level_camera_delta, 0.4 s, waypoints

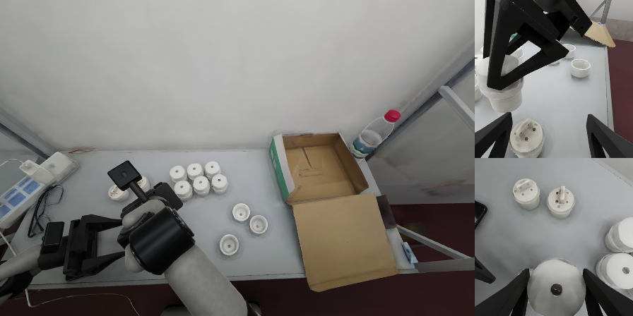R -200 452 156, -49 76 44, 70 4 71, 46. L -243 465 78, 93 23 29, 30 -1 -96, 65. Camera 579, 3 84 54, 100 -3 0

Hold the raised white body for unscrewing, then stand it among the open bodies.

R524483482500491504454 L525499507501504500501
